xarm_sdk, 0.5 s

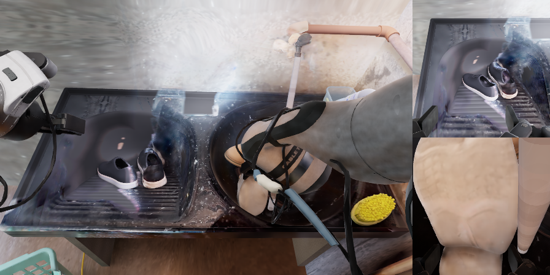R 396 -172 -34, 13 26 -96, -14 -95 -27, 89. L 348 301 271, 49 -1 -87, -3 -100 0, 89. Camera -2 7 707, 61 -2 -79, -1 -100 2
right.set_servo_cartesian([395.8, -172.4, -34.4, -164.1, -5.3, -9.9])
right.set_gripper_position(850)
left.set_servo_cartesian([348.1, 301.1, 271.2, -179.7, -29.4, -1.8])
left.set_gripper_position(845)

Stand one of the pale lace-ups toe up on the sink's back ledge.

right.set_servo_cartesian([405.2, -166.5, -51.9, -164.2, -5.1, -9.7])
